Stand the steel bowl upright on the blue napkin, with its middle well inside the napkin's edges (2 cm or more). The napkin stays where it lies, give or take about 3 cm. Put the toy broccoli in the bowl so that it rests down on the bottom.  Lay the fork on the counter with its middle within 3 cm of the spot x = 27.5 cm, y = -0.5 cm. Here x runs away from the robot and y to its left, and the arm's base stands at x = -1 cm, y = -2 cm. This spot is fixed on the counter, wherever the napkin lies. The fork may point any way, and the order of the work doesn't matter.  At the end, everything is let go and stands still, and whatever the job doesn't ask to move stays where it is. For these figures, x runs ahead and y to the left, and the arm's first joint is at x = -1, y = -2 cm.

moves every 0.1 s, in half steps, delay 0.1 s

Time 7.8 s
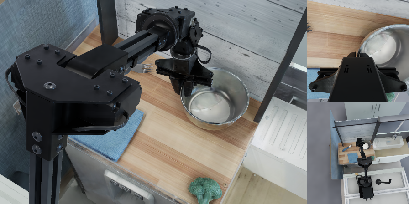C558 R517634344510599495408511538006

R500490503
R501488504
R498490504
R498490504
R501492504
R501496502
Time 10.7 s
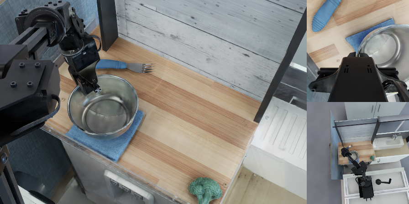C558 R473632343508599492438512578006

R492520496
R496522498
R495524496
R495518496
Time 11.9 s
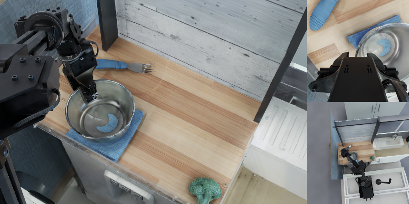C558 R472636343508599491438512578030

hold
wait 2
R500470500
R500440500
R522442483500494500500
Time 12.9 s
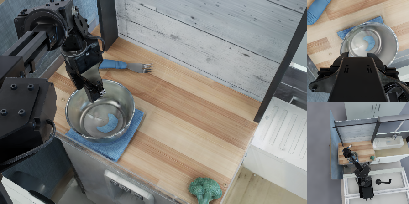C558 R478626336508599490432512572040

R560492454499494498511
R562492456502494499500
R563496454503492498500
R560496454503494498500
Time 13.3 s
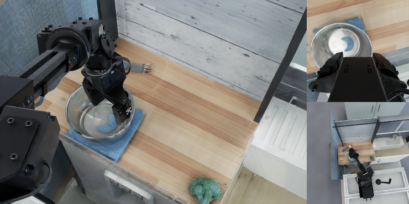C558 R487626327508599490428513568050

R562496453500494497500
R564496452500492497500
R560498454502494496500
R556498455502496496500
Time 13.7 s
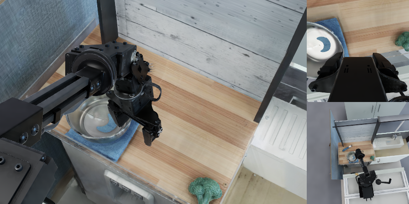C558 R499627317509599491422513562050

R548498461500496497500
R541498468500498497500
R534498472500498497500
R527496479
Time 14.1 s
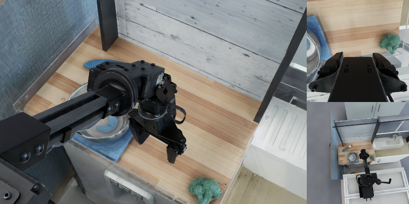C558 R506628311509599491420513559050

R524496482502498499500
R521496484
R519496485
R516496488500500497500
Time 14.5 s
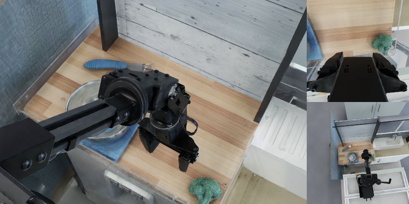C558 R509628309510599491419513557050

R517498487
R517498487500498497500
R513496490
R508496494
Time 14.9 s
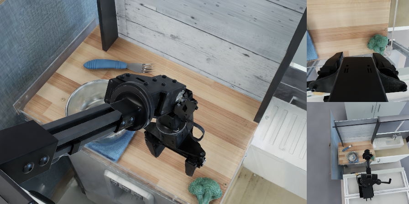C558 R511628307510599492418513556050

R506496495
R506496495
R505496496
R503496498
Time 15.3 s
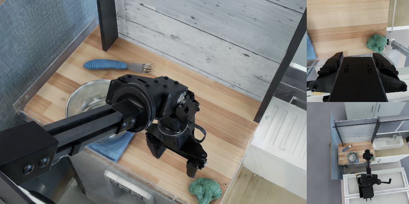C558 R512628307510599492419513557050

R503498498
hold
hold
hold
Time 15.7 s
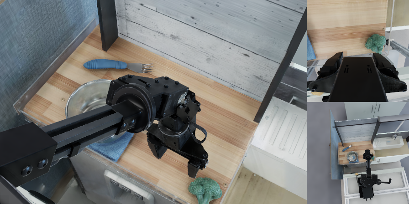C558 R512627306511599492419513557050

hold
R516512478
R531522459
R530534454
R523538465500502503500
R515536473
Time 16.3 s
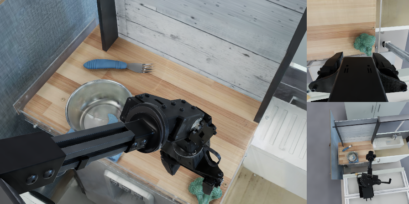C558 R518631300513599494418515555050

R506522485
R501522494
R499526498
R496528498
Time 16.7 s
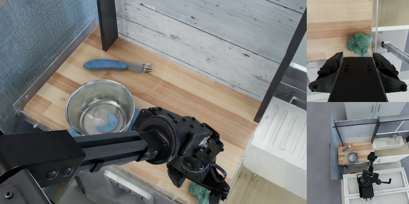C558 R520636298513599494418515555050

R496522498
R497518500
R497518500
R497518500
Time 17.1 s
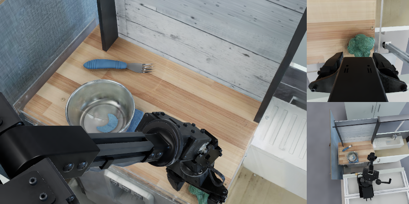C558 R520639298513599494417514554050

R496520498
R497516500
R496510498
R497504500
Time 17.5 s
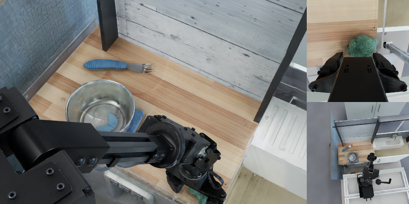C558 R520642297512599494418514555050

R497504500
R497504500
R497504500
hold
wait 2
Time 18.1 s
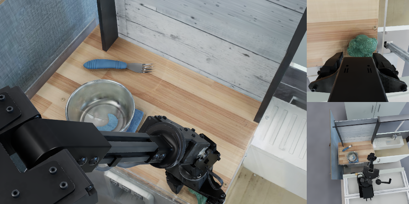C558 R519642297511599493418513555050

hold
R496498511501498504500
R495496524505498506500
R493496528507502510500
R494496532507504512500
R499500526507518510500
R506504521506532508500
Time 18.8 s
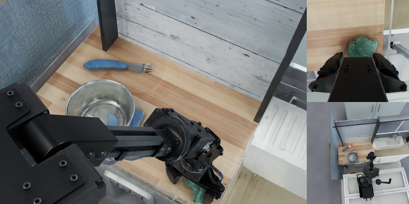C558 R519642301505600497420506559050

R509504516505536506500
R511504512504536505500
R509502508502528503500
R506502505501518502500
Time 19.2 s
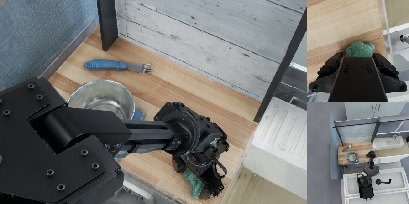C558 R520643305502600499435501576050

R505500504501510502460
R503500500501504502460
R503498500503502500460
R503498500501502502460
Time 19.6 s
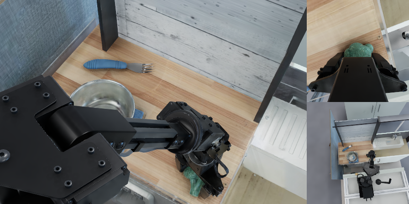C558 R520644305501600500440501580046

R503498500501502502460
R501470502
R500442503
R491430514
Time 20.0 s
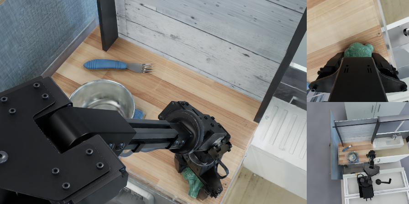C558 R519641304498600498440500580046

R480432523504500495490
R485460517
R494482512502494496490
R499494506
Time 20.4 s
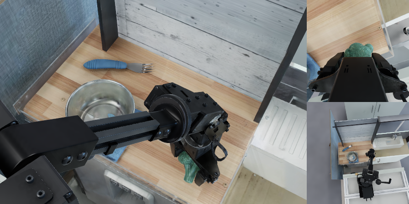C558 R517632306499600500442499582046

R499494506
R498494504
R498494504
R500496503
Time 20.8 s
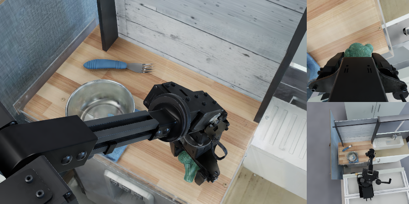C558 R517631307499600500442499581046

hold
hold
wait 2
R478484514500508500490
R457468530500518500490
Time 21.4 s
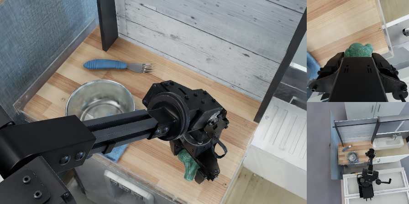C558 R516630308499600500445500584046

R446470541502514499490
R442480542502512499490
R439488542500514500490
R439490542500512500490
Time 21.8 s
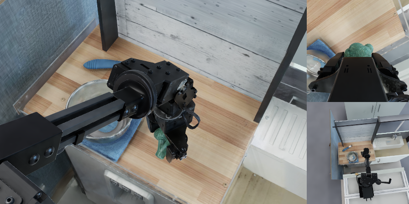C558 R504625316499600500457500591046

R439494542500512500490
R440496540500512500490
R439500542500512500490
R439504542500514500490
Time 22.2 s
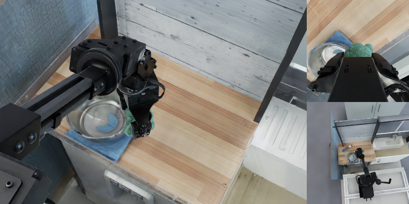C558 R494624324500600501468499595046

R436508538498512501490
R446528531497510502490
R459544526498510501490
R471544517497510500490
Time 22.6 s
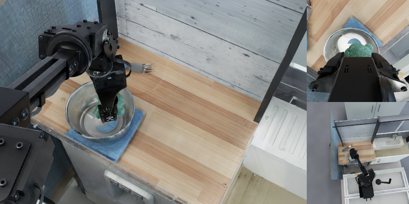C558 R483626331499600501479499598046

R483540508
R494538502
R500536497
R499532496
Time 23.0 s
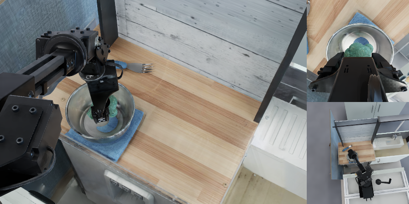C558 R480633334500600502481498598046

R499526496
R499516496
R499516496
R500520497
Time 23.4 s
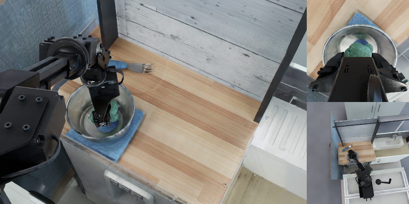C558 R480635334500600502481498598046

R499524496
R499522496
R499516496
R499512496497500502514
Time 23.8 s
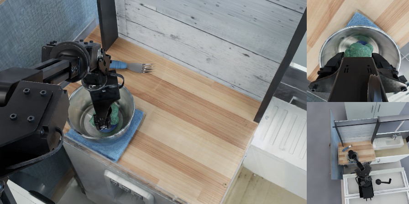C558 R480638333500600501481499598046

R499508498498500501506
R500508497
R500506497
R500506497
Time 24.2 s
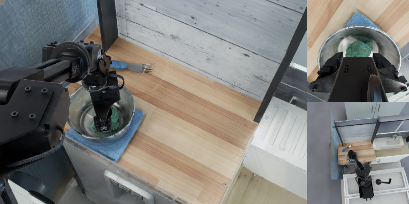C558 R480638333500600501481499598050

R500504497
R500504497
hold
hold
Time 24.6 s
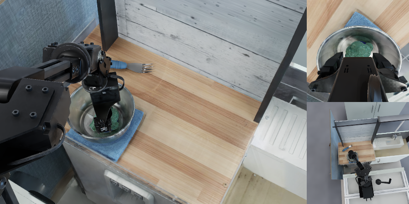C558 R480639333500600500481500598050

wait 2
R500472500
R498442501
R501422514503508500500
R504410535504518499500
R504446555504524499500
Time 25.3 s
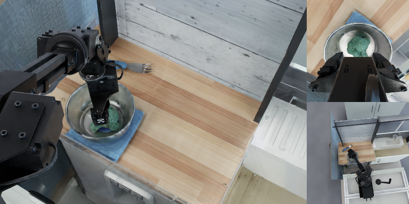C558 R480630334499600498486502599050

R505484572504524499500
R505504559500518500500
R504512558497518500500
R501510564497522500500
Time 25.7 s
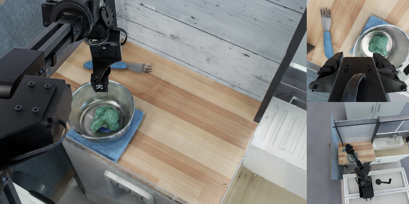C558 R482625348499600502505498600050

R500512560497518500500
R501520547497516500500
R501524537499514498500
R500522533499512498500
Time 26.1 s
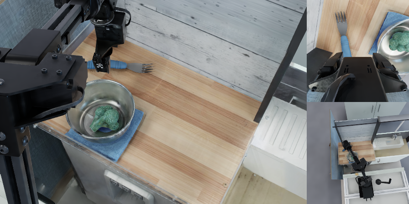C558 R483628357499600501518499598050

R499516528500510500500
R499510518500506500500
R497512510497506500500
R498512507
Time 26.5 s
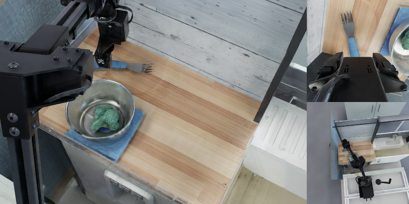C558 R483631362499600501525499597050

R498512504500504500500
R498510504500506500500
R497512502
R496516505500504500500
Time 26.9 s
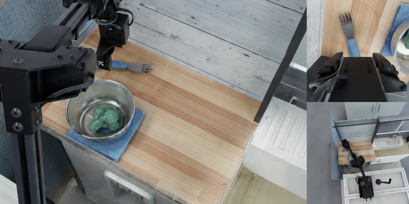C558 R483634362499600499528501596050

R496508505
R498500504
R497496502
R497496502
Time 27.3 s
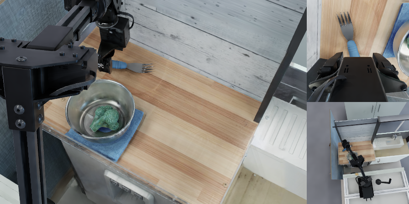C558 R483636363499600499530501595050

R496498505
R498498504
R497498502
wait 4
R500524500
R500548500
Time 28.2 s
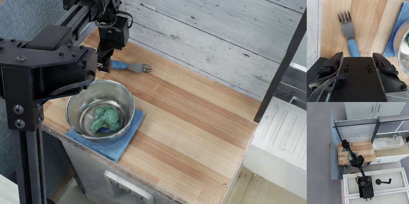C558 R483636363499600501530500595050

R499552496
R498546491
R501526494497500500460
R499510496497500500460
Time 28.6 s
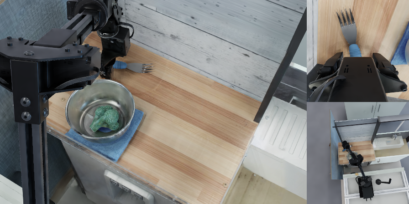C558 R483644364500600501530499595036

R499504496497500500463
R499504496497500500479
R499502496498500501479
R499502496498500501479
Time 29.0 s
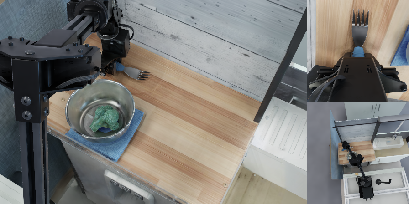C558 R483644364500600501530499595021

R499472496497496500490
R501438494499490498490
R509426486503482500490
R519420478506476501490
R515450483503488500490
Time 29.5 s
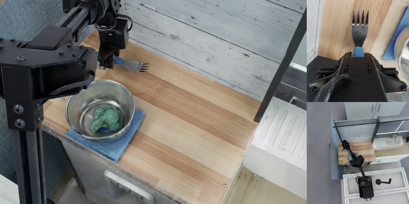C558 R483633361499600500517500599021

R511482494
R510496497
R508498497
R508498497
R508498497
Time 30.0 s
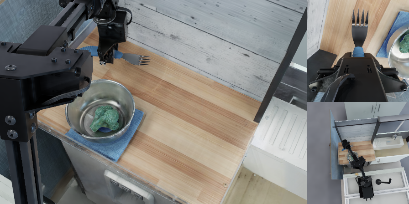C558 R483631361500600501516499599021

R506498498
R503498498
hold
hold
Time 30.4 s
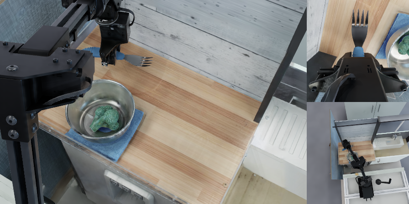C558 R484631360499600501517499599021

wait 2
R513486477500492500490
R528474454500482500490
R528472464502488499490
R529474463502488499490
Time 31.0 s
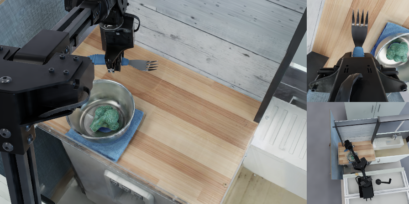C558 R488627354500600500508500600020

R530480450500480500490
R536478442503482500490
R528482464503490500490
R526482465503490500490
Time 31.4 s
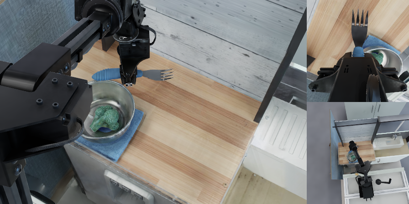C558 R493624344500600498495502600020

R531480451502482499490
R536476442502482499490
R527482462503490500490
R526506465503488500490
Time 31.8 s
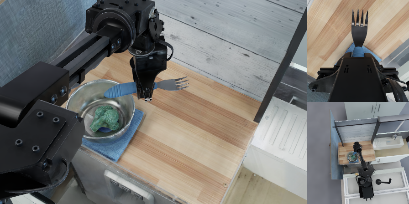C558 R500620334500600499482501598020

R529524455503478500490
R529524455502484499490
R518540474502486499490
R509558488503482500490
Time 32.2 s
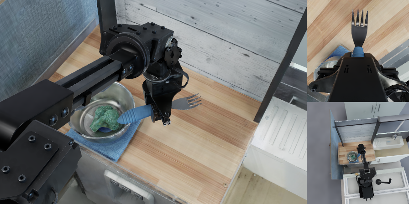C558 R504625327500600499468501595020

R504562492500484503490
R501546494497490502490
R499538498498492501490
R500536500500492500490
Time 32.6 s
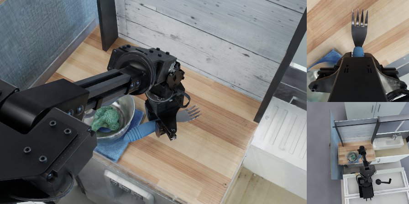C558 R505634325501600500458500591020

R499536498498492501490
R500530500498494501490
R500524500500496500490
R500516500
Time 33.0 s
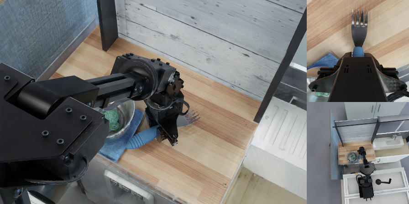C558 R506640325501600500452500588020

R499516498
R498518501
R498520501
R498520501
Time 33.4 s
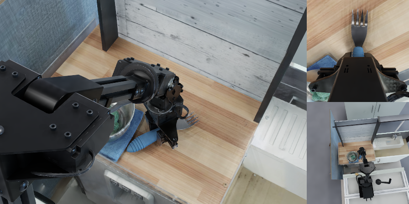C558 R506642325501600500452500588020

R498516501
R498510501500500503521
R498506501500500503521
R500504500500500500517
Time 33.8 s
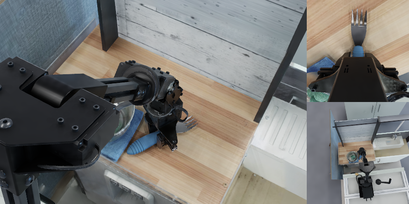C558 R505644325500600500452500588031

R501504502
R501504502
hold
hold
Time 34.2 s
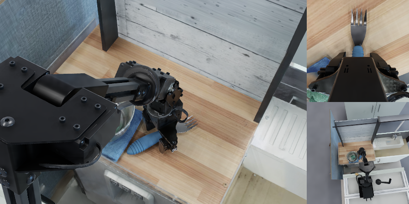C558 R505644325500600500452500588041

hold
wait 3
R500470500
R500440500
R505412496
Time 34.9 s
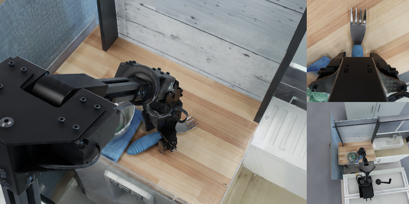C558 R505643324499600499452501588041

R515396496
R525408483503502498510
R535426476503500498510
R522458483502500499506
